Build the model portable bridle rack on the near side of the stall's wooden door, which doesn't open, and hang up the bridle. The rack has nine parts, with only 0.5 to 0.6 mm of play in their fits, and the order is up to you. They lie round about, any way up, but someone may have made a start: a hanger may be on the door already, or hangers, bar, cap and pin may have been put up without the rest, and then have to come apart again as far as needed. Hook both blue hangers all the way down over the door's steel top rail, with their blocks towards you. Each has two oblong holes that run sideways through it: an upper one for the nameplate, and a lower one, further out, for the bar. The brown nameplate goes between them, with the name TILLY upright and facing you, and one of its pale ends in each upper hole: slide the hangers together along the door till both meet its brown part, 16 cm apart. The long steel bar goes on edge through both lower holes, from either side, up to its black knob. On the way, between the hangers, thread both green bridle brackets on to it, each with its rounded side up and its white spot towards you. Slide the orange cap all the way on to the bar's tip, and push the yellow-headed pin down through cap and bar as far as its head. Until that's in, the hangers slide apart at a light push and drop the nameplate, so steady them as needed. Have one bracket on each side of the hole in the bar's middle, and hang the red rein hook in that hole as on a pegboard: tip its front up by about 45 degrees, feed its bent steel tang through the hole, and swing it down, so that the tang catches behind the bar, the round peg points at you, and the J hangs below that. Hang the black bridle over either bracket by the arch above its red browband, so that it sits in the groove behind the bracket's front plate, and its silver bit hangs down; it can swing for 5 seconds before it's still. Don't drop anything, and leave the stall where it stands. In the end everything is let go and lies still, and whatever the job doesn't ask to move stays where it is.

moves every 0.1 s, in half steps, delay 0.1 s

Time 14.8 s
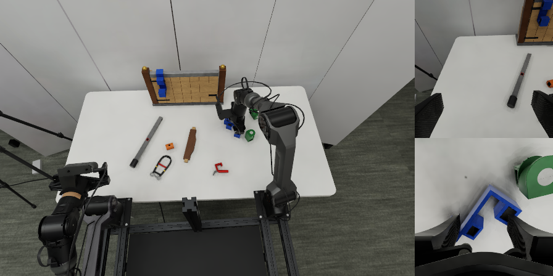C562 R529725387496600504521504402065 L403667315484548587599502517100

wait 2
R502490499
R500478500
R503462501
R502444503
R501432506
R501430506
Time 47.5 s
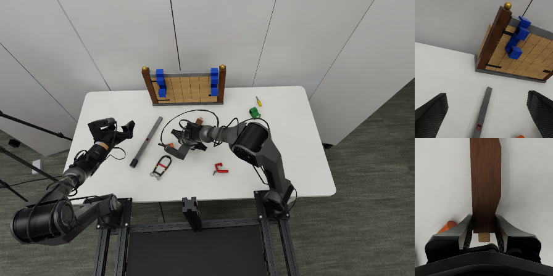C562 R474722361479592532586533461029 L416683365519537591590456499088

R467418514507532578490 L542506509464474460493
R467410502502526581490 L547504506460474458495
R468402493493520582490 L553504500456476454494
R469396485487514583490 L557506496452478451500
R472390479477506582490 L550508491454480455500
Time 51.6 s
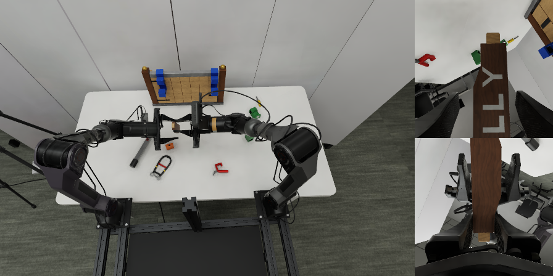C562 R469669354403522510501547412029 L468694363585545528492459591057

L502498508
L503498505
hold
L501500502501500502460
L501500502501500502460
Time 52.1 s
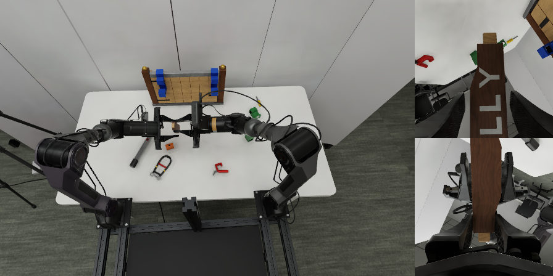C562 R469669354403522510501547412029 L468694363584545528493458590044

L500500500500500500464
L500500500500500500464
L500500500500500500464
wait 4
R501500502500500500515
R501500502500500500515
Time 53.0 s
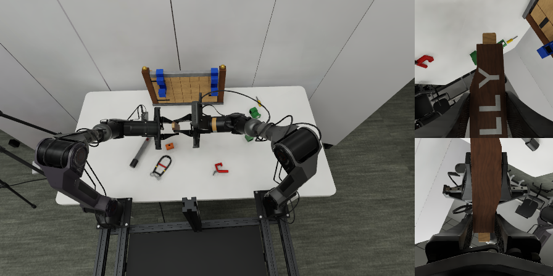C562 R469669354403522510501547412030 L469694364584546528493457590037

R500500500498500501512
hold
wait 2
R513498499
R530496500500500500500
R552496512498506501500 L502498503511504508490
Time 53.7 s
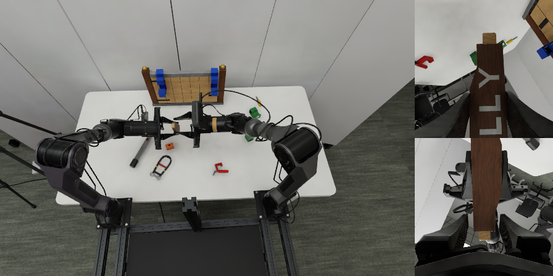C562 R470669354403521510501547412043 L468694364584546528493457590037

R568498519495512503500 L503498510523510517490
R575508557487528510486 L506496522543518531490
R577514588481540515486 L505496529556524542490
R578518615479552521477 L505494534564526549490
R579524630477558524483 L503492535565528551490
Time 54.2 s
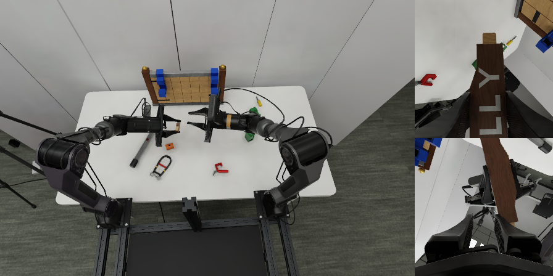C562 R484668365405516525483540410025 L470694368579553531510439579037

R582526635478560526480 L503492537566528552490
R588526637479562528487 L501490538568528551490
R591528635482562529500 L500490541569528553490
R594528631483562528500 L499488544568528556490
R594526631488560527500 L500486546568528556490
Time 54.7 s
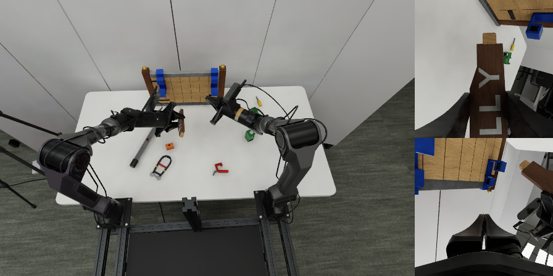C562 R501673392421506561441519422000 L472692376567562541548422540037

R593522629491558525500 L500484546568528556490
R577518608494548522500 L501484547568528556490
R563516588496540518500 L501484547566526557490
R538512552499524510500 L500484548566526557490
R521508525500512504500 L500482548564526558490
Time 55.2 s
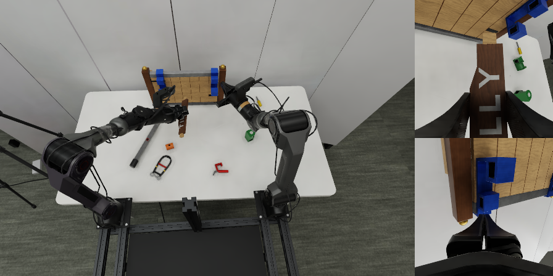C562 R517677414447500585415502447000 L475688383554563556579439493037

R508504509 L502480549564526558490
R505504504 L504478548563524556490
R505504504 L503478546564524558490
R505506504 L503476546567526559490
R505504504 L508474546566526557490
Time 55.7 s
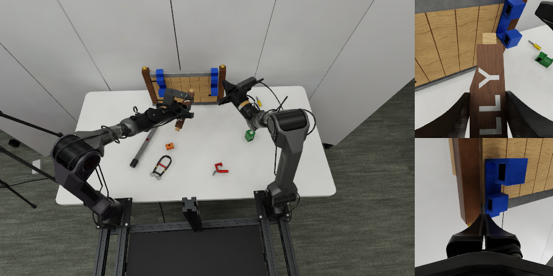C562 R518677415449499586414501449000 L477686391543556571589485458037

R502502503 L510470547566526557490
L511470544565524555490
L509466545566522557490
L513464543566522557490
L513462543567522559490
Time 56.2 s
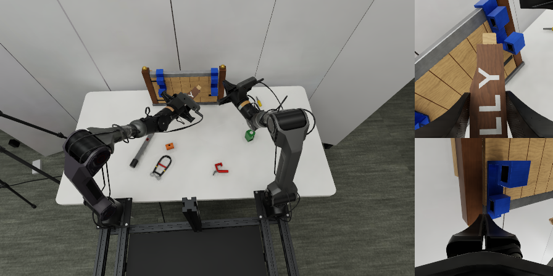C562 R519678416450499586414502450000 L481684398539541583574540446037

L511464544569520558490
L510464543569518558490
L507466542569518558490
L506468543570518555490
L500470546569516553490
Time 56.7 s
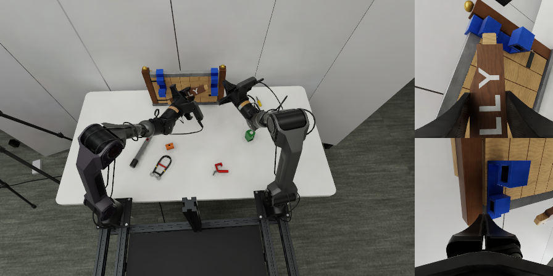C562 R519678416450499586414502450000 L485683404540522589538585462037

L498474545568516551490
L496476550556512539490
L496476555546510529490
L495474553529506516490
L494474547519502505490
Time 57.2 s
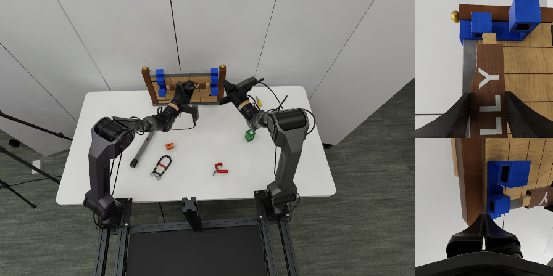C562 R519678416450499586414502450000 L485684414546504588505600492038

L495476528511502499490
L494482515505500497490
L494486506
L495486503
L495486503
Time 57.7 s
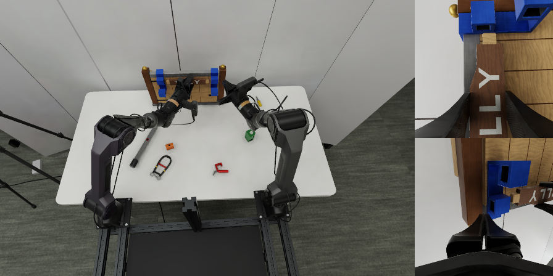C562 R519678416450499586414502450000 L485683418547502588503600496038

L497484502505500497490
L497484502505500497490
L497486502
L498488501
L498492501
L500496500
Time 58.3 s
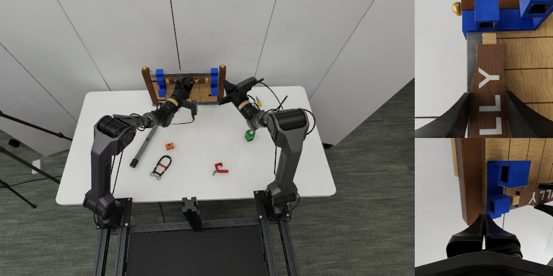C562 R519678416450499586414502450000 L484682419547500588504600498038

hold
hold
hold
R498498505 L496498500
R496496514 L490498499
R494498517 L487498498
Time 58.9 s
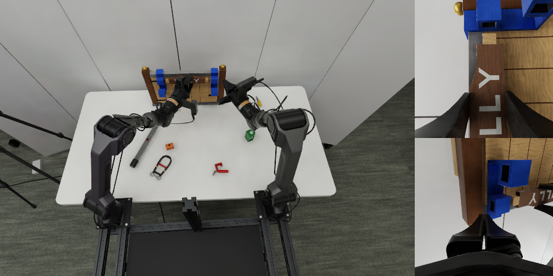C562 R518677417450499586414502450000 L484682419547499588504600499038

R492504518 L489498497
R491510517 L488502495
R492512514 L490504494498502501490
R492512514 L490506494
R492510514495498498500 L491506496
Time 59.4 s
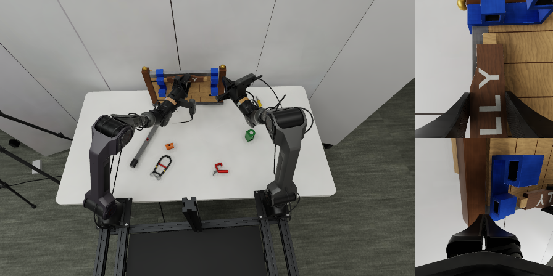C562 R517676420450497586414503450000 L482681419547499588504600499038

R494510510 L493506495
R496510505 L494506497
R496510500 L494504497
R496510497 L494506497
R497510499 L494506497
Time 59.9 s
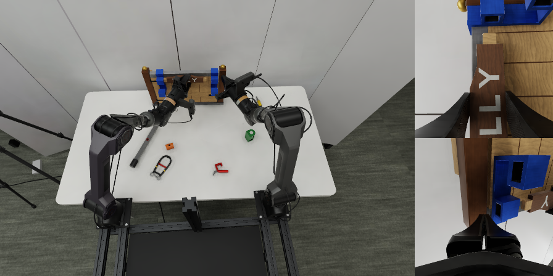C562 R517677422450498587413502450000 L482681419548499588504600500038

R497508499 L495504498
R497504499 L495504498
L496504500
L496504500
L497502502
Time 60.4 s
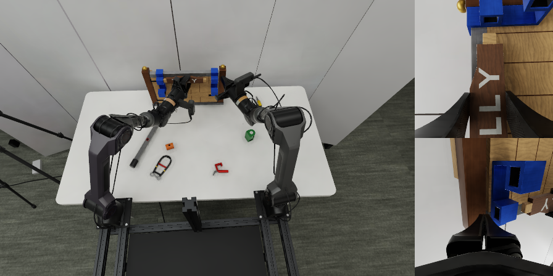C562 R517678422449500586414502449000 L482681418548499588504600499038

L497502502
L497502502
L497502502
L497502502
L497502502
L497502502
L497502502
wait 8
L506502499
L509502500
L511504499
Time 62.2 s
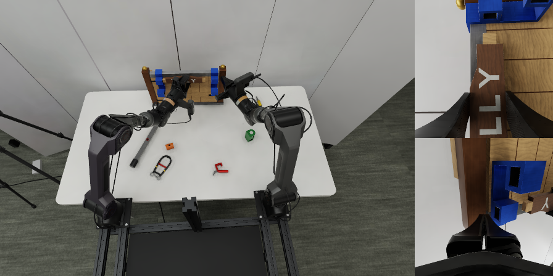C562 R517678422449500586414502449000 L481681419548499588504600499038

L515506498498502501490
L515506498
L515504498
L517502497
L517500497
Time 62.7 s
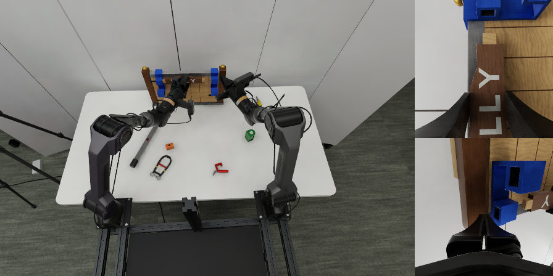C562 R517678422449500586414502449000 L481682419546500589504600497038

L517498497
L515500498
L512498498
L508500498
hold
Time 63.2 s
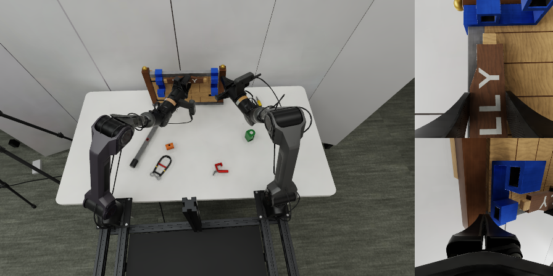C562 R517678422449500586414502449000 L483682419547500588504600498038

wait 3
L496498500
L491498500
L487498501
L482496501
L479496500
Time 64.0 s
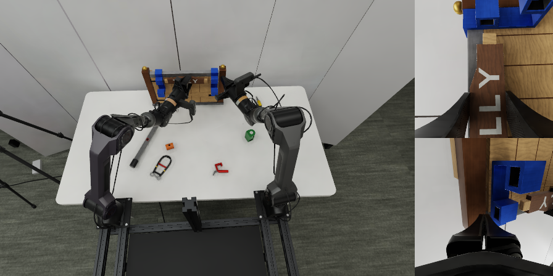C562 R517678422449500586414502449000 L483682419548500588503600498038

L477496499
L481496499
L486494499
L487494498
L487494498
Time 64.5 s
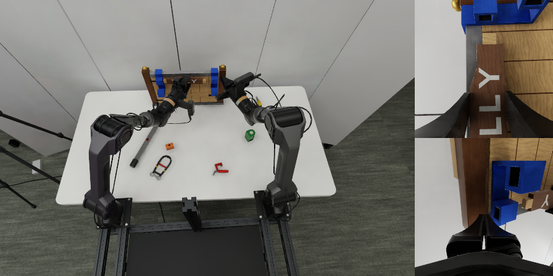C562 R517678422449500586414502449000 L482683419548501587503600498038

L488494500
L491492500
L494494501
L497496499
hold
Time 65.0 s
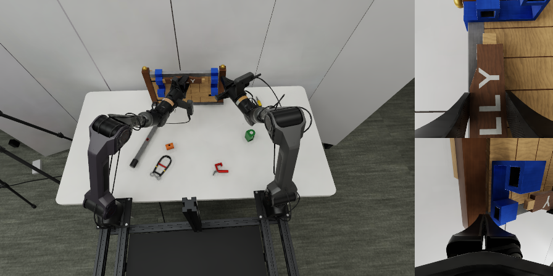C562 R517678422449500586414502449000 L480682419548500588504600498038

hold
L497500499
L496500500
L491500500
L487500501
L485500502
L485500502499498498490
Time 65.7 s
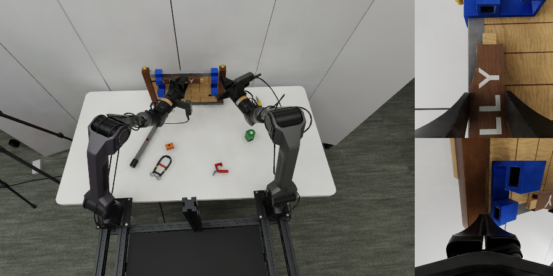C562 R517678422449500586414502449000 L479682418548500588504600498038

L488500502
L483500503
L481502504
L481502504
L478502506
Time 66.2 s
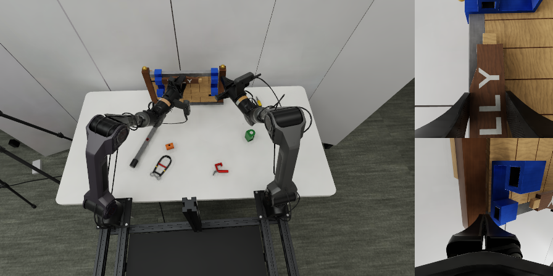C562 R517678422449500586414502449000 L477682418548500588504600498038

L476502506497496499490
L476502506
L474504507497494499490
L474504507
L476504506
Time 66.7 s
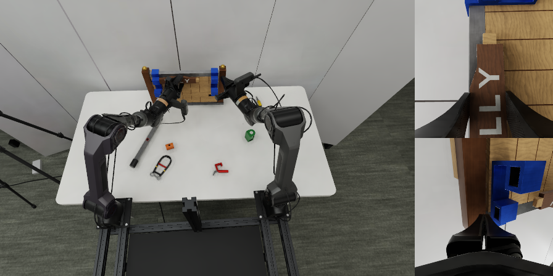C562 R516678422449500586414502449000 L474682419547500588504600497038

L476504506
L474504507499494498490
L473504508499494498490
L470506508497494499490
L468504509497494499490
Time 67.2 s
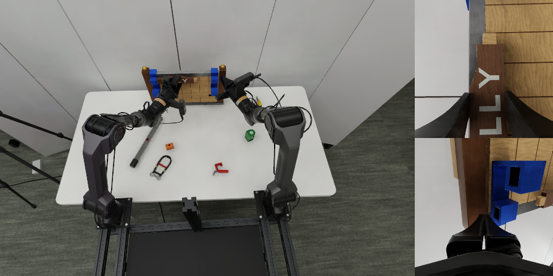C562 R516678422449500586414502449000 L471682419547500588504600498038

L471506509497494499490
L471506509497494499490
L467504511498492497490
L467504511498492497490
L467504511496492497490
